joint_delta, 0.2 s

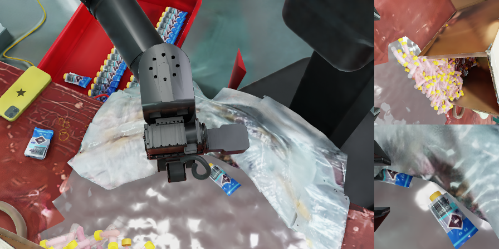R joints -71 -24 100 -106 14 26 88, 347 -32 45, -10 -18 -98, 50 84 -20, 56. L joints 30 24 67 -155 2 78 -86, 259 424 255, 75 -32 -57, -39 -92 1, 105. Camera 528 246 802, -30 -39 -87, -79 61 0

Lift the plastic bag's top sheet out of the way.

R486618510653456470521501
